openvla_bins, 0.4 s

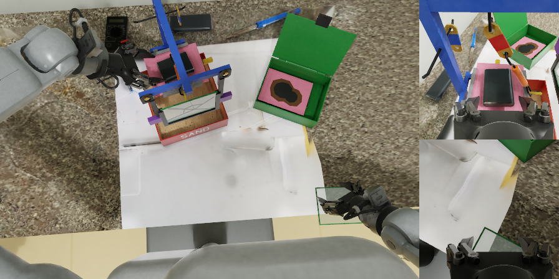R 351 151 1006, -21 -12 97, 86 -50 12, 82. L -134 -183 889, 62 -9 78, 40 89 -22, 73. Camera 1044, 0 -24 -97

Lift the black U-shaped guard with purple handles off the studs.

128 128 130 128 128 128 232 124 136 122 131 137 131 184
